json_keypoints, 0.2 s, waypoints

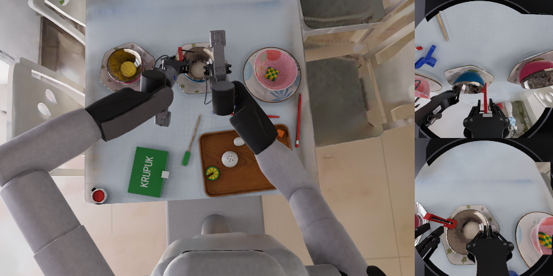R 598 -26 65, 67 1 -75, -1 -100 -2, 5. L 593 92 123, 64 -18 -75, 27 96 0, 27. Camera 201 25 1012, 15 -1 -99, -6 -100 0
{"right": {"points": [517.9, -27.6, 154.8, 597.8, -13.5, 65.5, 597.7, -38.5, 64.9]}, "left": {"points": [516.2, 113.6, 212.3, 599.4, 114.4, 122.8, 586.8, 69.4, 122.9]}}

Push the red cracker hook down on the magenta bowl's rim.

{"right": {"points": [517.8, -27.5, 154.7, 597.7, -15.9, 65.4, 597.6, -35.9, 64.9]}, "left": {"points": [525.0, 110.4, 204.5, 608.0, 111.6, 114.9, 596.2, 67.6, 114.9]}}
